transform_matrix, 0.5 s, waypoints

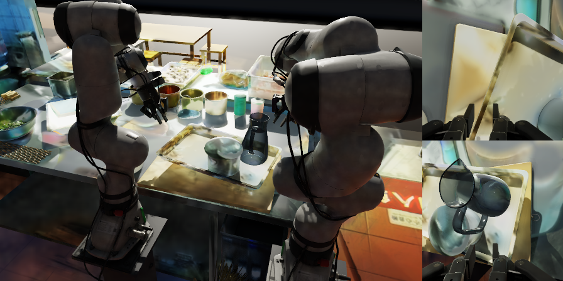R 366 -152 307, 14 39 -91, 4 -92 -39, 26. L 458 356 179, -5 -45 -89, 17 -88 44, 27. Camera -651 -212 865, 80 25 -54, 29 -96 0
right matrix: 0.990 0.042 0.137 0.366 -0.015 -0.919 0.394 -0.152 0.143 -0.392 -0.909 0.307; gripper: 0.026
left matrix: 0.984 0.174 -0.046 0.458 0.135 -0.882 -0.450 0.356 -0.119 0.437 -0.892 0.179; gripper: 0.027

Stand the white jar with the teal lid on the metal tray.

right matrix: 0.949 0.304 0.081 0.365 0.238 -0.862 0.448 -0.084 0.206 -0.406 -0.890 0.320
left matrix: 0.900 0.429 -0.081 0.423 0.334 -0.797 -0.504 0.382 -0.280 0.426 -0.860 0.196; gripper: 0.026
